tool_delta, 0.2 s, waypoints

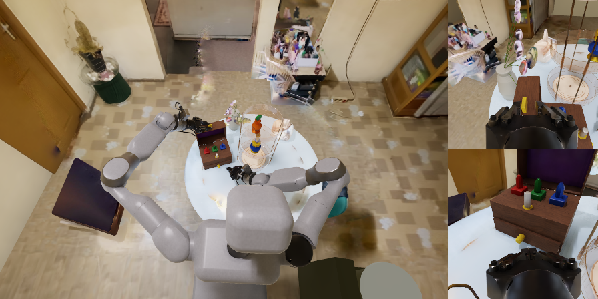R 15 1285 575, -59 60 54, 67 0 74, 0. L -78 1104 754, 70 63 35, 39 7 -92, 27. Camera 1331, 0 88 48, 100 0 0

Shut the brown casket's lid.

R500500500500500500500 L502533497509503515499
